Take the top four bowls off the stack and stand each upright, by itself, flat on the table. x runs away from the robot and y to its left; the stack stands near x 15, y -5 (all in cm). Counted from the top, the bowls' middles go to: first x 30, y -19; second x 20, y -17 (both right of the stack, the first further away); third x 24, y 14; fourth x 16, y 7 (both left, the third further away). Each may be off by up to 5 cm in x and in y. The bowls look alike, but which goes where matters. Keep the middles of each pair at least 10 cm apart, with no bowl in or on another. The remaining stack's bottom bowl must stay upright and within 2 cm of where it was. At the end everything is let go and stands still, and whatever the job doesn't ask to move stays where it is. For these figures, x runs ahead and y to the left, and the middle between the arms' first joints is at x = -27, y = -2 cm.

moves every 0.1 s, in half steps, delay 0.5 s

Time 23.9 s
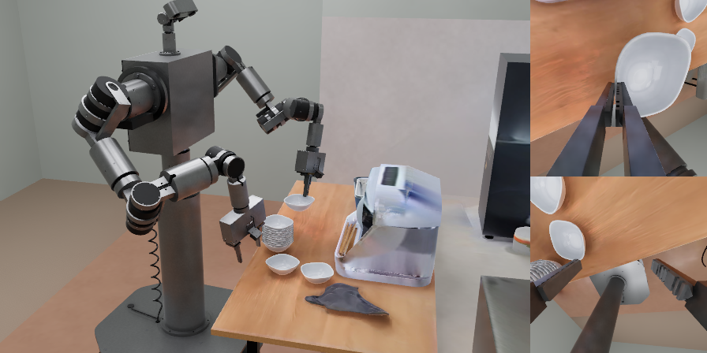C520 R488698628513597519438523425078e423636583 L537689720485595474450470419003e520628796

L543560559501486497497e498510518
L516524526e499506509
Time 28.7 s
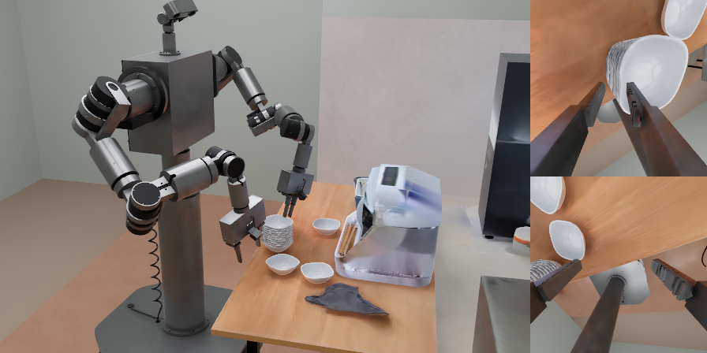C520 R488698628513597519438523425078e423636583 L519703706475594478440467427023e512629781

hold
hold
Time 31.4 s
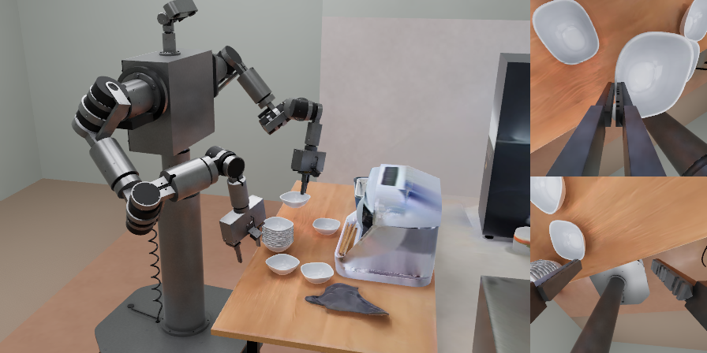C520 R488698628513597519438523425078e423636583 L534691730483596478437472428004e522630804

L508600499e478528491
L504622505e472536493
L500614513e473534497
L498574511e480522499
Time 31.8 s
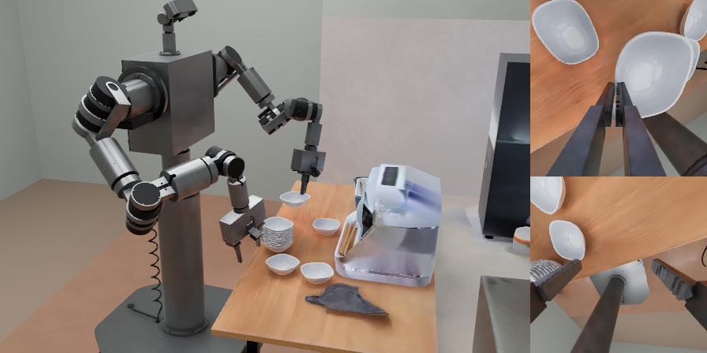C520 R488698628513597519438523425078e423636583 L534692730483596478437472427004e521631804

L496530506e492510501
L498506501
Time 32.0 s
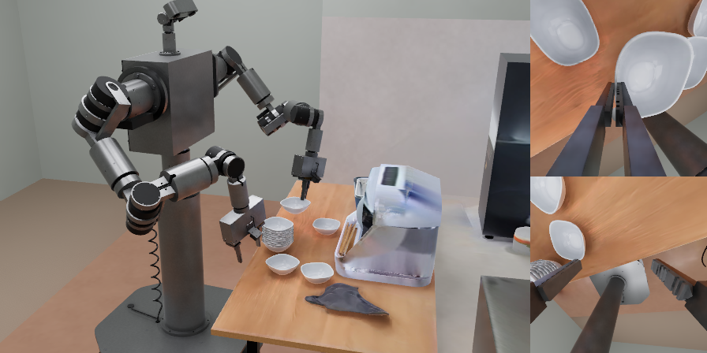C520 R488698628513597519438523425078e423636583 L535702729482596478437472428004e519634803

hold
hold
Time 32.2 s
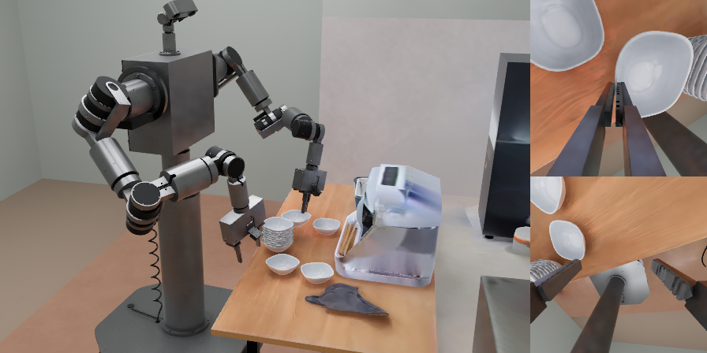C520 R488698628513597519438523425078e423636583 L535716731482596478437472427004e517637802

hold
L500506500
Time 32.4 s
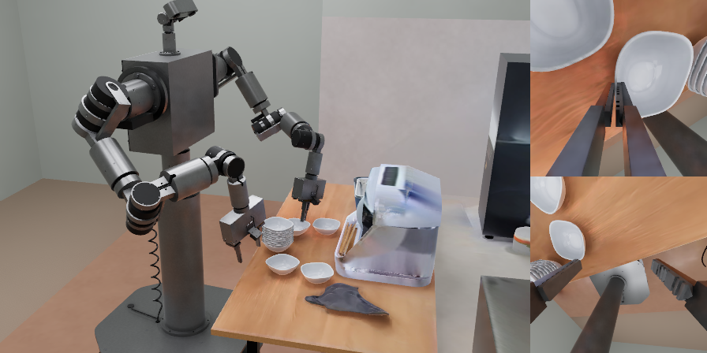C520 R488698628513597519438523425078e423636583 L535719732482596478437472427004e515638802

L500512500
L500508500
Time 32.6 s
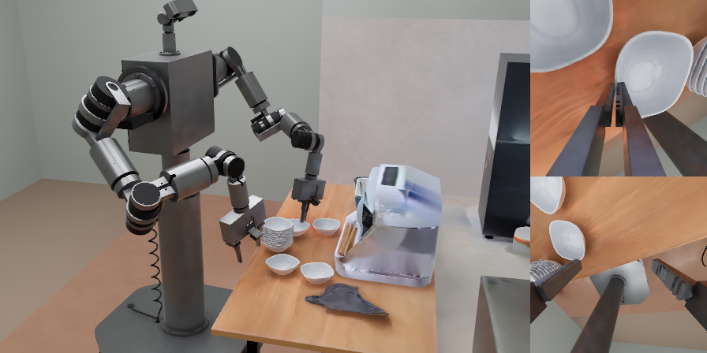C520 R488698628513597519438523425078e423636583 L535719731482596478437472427004e515638802

L500506500
L500508500e489510493
L500506500499500498520e489510493
L497502499500500500520
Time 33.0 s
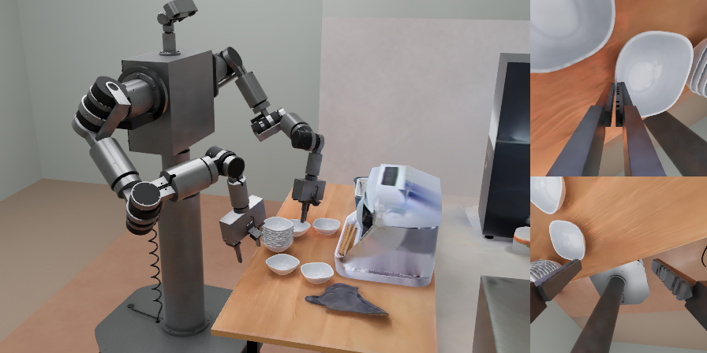C520 R488698628513597519438523425078e423636583 L535720731482596478437472427004e515639802

L500500500500500500508
hold
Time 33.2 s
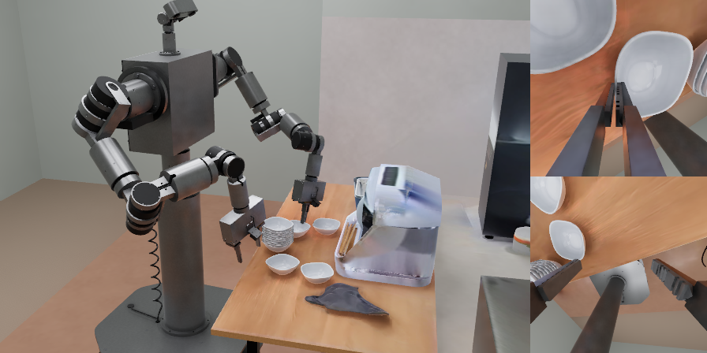C520 R488698628513597519438523425078e423636583 L535721731482596478437472427004e515639801

hold
hold
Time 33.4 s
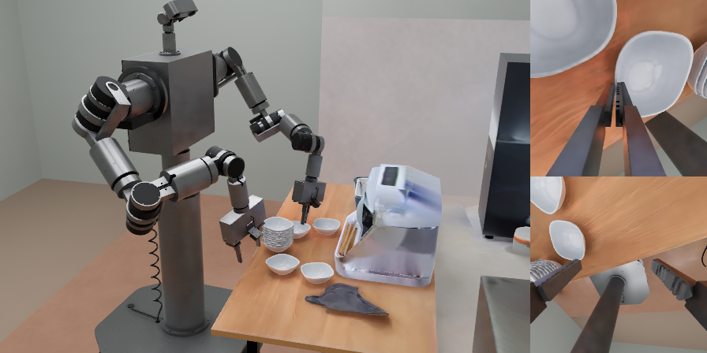C520 R488698628513597519438523425078e423636583 L535721731483596477437472428015e514640801

L503490503502500499519
L504478505500500500519
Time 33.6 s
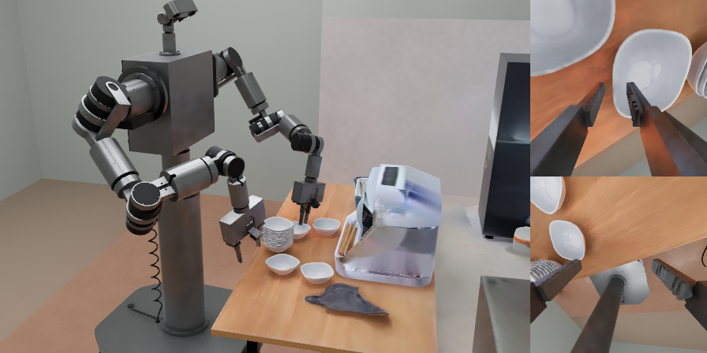C520 R488698628513597519438523425078e423636583 L535722731483596478437472428023e513640801

L503472503500500500539
L501474504500500500535
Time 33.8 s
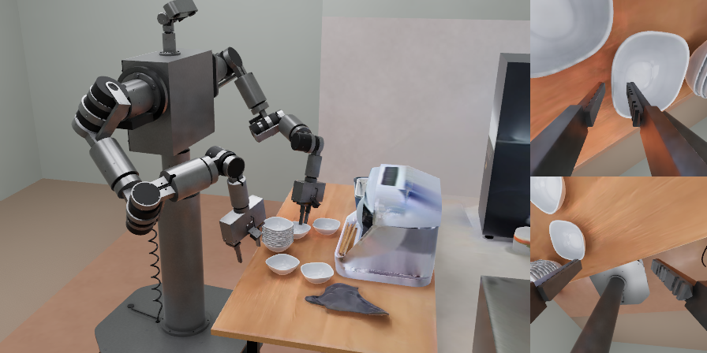C520 R488698628513597519438523425078e423636583 L535721731483596477437471428023e513640801

L500484500500500500515
hold
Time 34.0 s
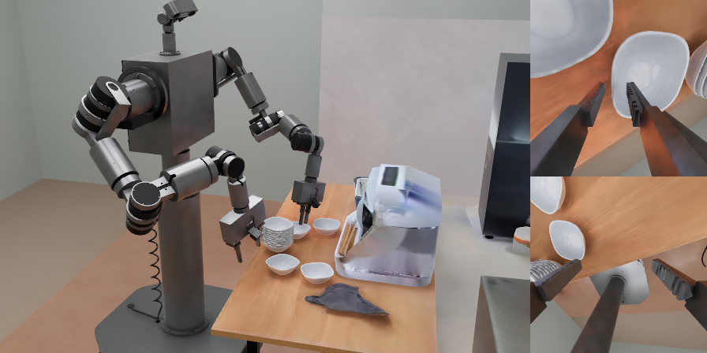C520 R488698628513597519438523425078e423636583 L535721731483596478437472428038e514640801

hold
hold
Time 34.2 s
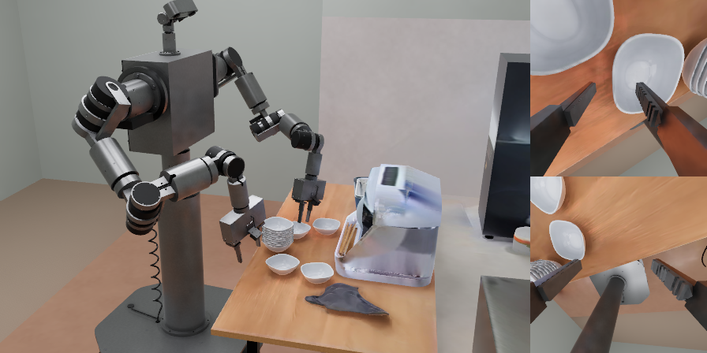C520 R488698628513597519438523425078e423636583 L536718731483596478437472428062e514640802

hold
L507492512501498502500e503500509
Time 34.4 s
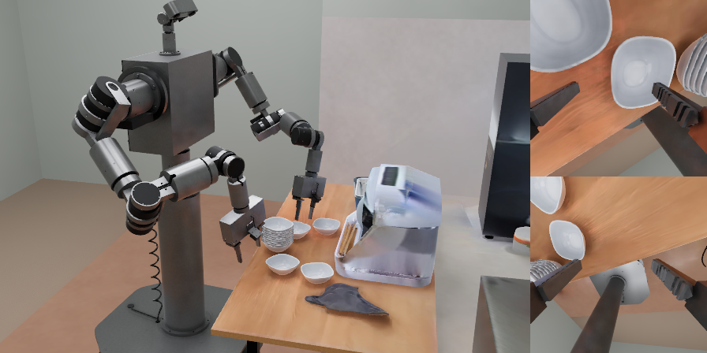C520 R488698628513597519438523425078e423636583 L536716731483596478437472428078e515639803

L520468544503490503500e513498536
L533442579507482502500e522494565
